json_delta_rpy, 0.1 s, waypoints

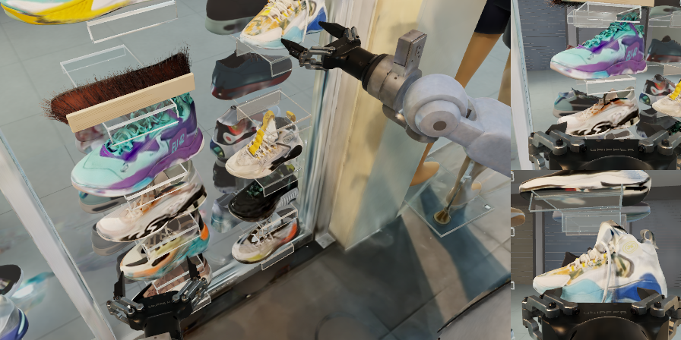R 643 -189 926, 99 14 6, 14 -99 0, 103. L 478 230 698, 93 -31 -21, -31 -95 0, 103. Camera 71 306 1294, 59 -40 -70, -56 -83 0

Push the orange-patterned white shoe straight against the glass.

{"right": {"position": {"x": 16.2, "y": 5.9, "z": -4.0}, "rotation": {"roll": -0.1, "pitch": 0.4, "yaw": -1.5}}, "left": {"position": {"x": -0.3, "y": -0.5, "z": -0.4}, "rotation": {"roll": 0.0, "pitch": 0.1, "yaw": -0.6}}}
